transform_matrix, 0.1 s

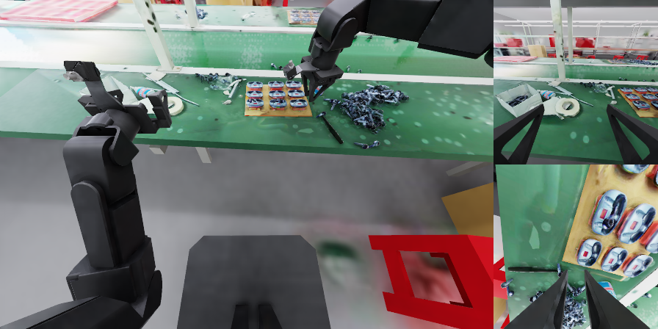R 640 -169 60, 0 -2 -100, 95 30 -1, 26. L 530 264 142, 100 -1 -8, -1 -100 0, 99. Base. Camera 217 27 368, 50 0 -87, 0 -100 0
right matrix: -0.298 0.955 -0.003 0.640 0.954 0.298 -0.019 -0.169 -0.018 -0.008 -1.000 0.060; gripper: 0.026
left matrix: 0.083 -0.007 0.997 0.530 0.003 -1.000 -0.008 0.264 0.997 0.003 -0.083 0.142; gripper: 0.099
base: 0.000 0.000 0.000

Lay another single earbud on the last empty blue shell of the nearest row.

right matrix: -0.378 0.926 0.018 0.634 0.926 0.378 -0.016 -0.206 -0.021 0.010 -1.000 0.065
left matrix: 0.083 -0.008 0.996 0.530 0.004 -1.000 -0.008 0.264 0.997 0.004 -0.083 0.142; gripper: 0.098
base: 0.000 0.000 -0.001
